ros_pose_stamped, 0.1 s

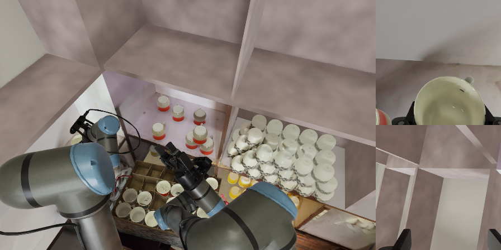R 462 189 359, 27 71 65, 25 60 -76, 87. L 516 640 90, 0 72 -70, 100 0 0, 67. Camera 80 -20 1002, 59 19 -78, 30 -95 0
right_pose: {position: {x: 0.4618, y: 0.1892, z: 0.3593}, orientation: {x: -0.414, y: 0.072, z: -0.172, w: 0.891}}
right_gripper: {position: 0.0874}
left_pose: {position: {x: 0.5158, y: 0.6400, z: 0.0896}, orientation: {x: -0.652, y: -0.651, z: -0.275, w: 0.274}}
left_gripper: {position: 0.0675}

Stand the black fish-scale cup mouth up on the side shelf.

right_pose: {position: {x: 0.4618, y: 0.1889, z: 0.3594}, orientation: {x: -0.414, y: 0.072, z: -0.172, w: 0.891}}
right_gripper: {position: 0.0873}
left_pose: {position: {x: 0.5179, y: 0.6644, z: 0.0664}, orientation: {x: -0.644, y: -0.651, z: -0.277, w: 0.289}}
left_gripper: {position: 0.0438}
